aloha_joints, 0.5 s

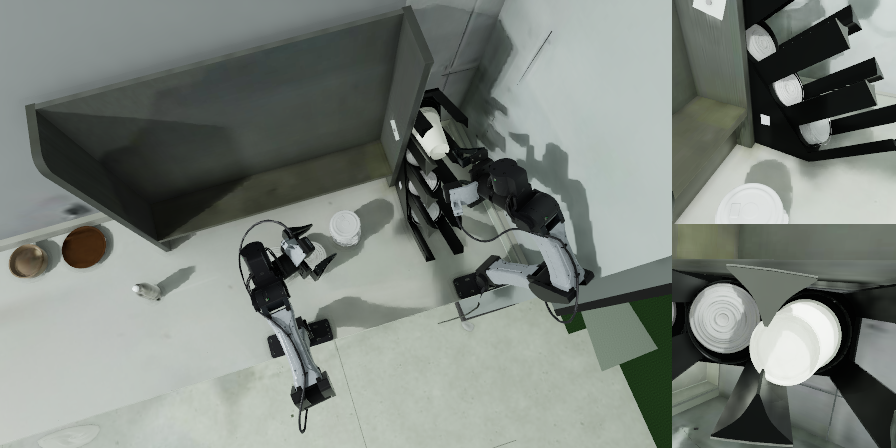R joints 25 68 108 -74 6 -82, 254 -211 424, 78 25 -57, 56 11 82, 98. L joints 7 50 59 -50 71 38, 199 175 332, 36 -91 -21, -93 -37 2, 98. Camera -95 214 1509, 27 -8 -96, -29 -96 -1
[0.126, 0.873, 1.033, -0.867, 1.242, 0.658, 1.00, 0.436, 1.191, 1.879, -1.293, 0.105, -1.434, 1.00]

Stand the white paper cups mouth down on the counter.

[0.261, 0.973, 1.058, -1.016, 1.121, 0.921, 1.00, 0.467, 1.147, 1.686, -1.096, 0.165, -1.398, 1.00]
